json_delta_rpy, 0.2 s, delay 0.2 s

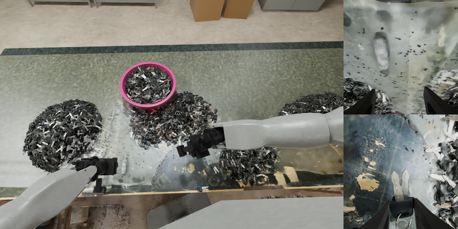R 347 -129 100, 9 32 -94, 100 -2 9, 28. L 417 241 101, 21 -13 -97, 36 93 -5, 57. Base. Head -20 63. Camera 179 33 897, 43 -16 -89, -35 -94 0

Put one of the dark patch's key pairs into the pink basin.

{"right": {"position": {"x": 18.0, "y": 0.9, "z": 2.1}, "rotation": {"roll": 0.5, "pitch": -0.3, "yaw": -4.2}, "grip": 0.13}, "left": {"grip": 0.64}}
